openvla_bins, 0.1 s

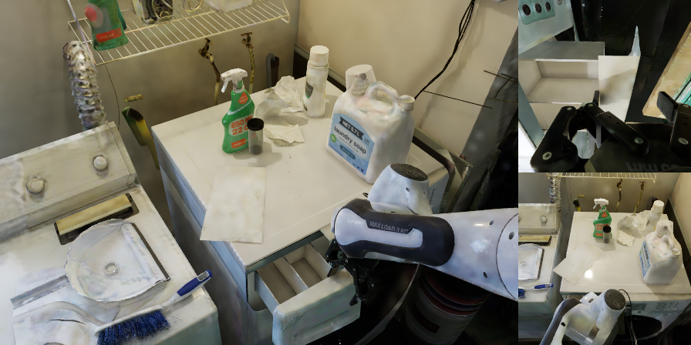R 187 264 947, -23 78 58, 51 61 -61, 78. Camera 925, 0 -73 -69

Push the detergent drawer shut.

128 128 128 128 128 128 226
